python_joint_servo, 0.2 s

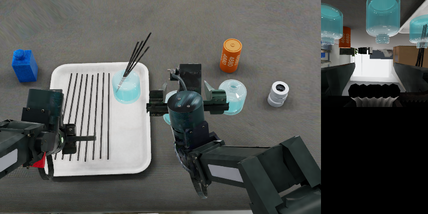R joints 26 126 70 38 25 7, 547 -60 130, 95 1 -31, -1 100 -1, 83. L joints -12 108 63 -14 -7 -9, 436 210 83, 50 3 -87, -5 100 0, 13. Camera -3 -9 879, 55 1 -83, 1 -100 0
right.servo_j([0.447, 2.190, 1.230, 0.667, 0.444, 0.130])
right.gripper.move(0.083)
left.servo_j([-0.205, 1.883, 1.108, -0.252, -0.129, -0.152])
left.gripper.move(0.013)

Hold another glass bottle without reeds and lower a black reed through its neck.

right.servo_j([0.272, 2.087, 1.009, 0.835, 0.219, 0.051])
right.gripper.move(0.084)
left.servo_j([-0.366, 1.981, 1.161, -0.236, -0.217, -0.309])
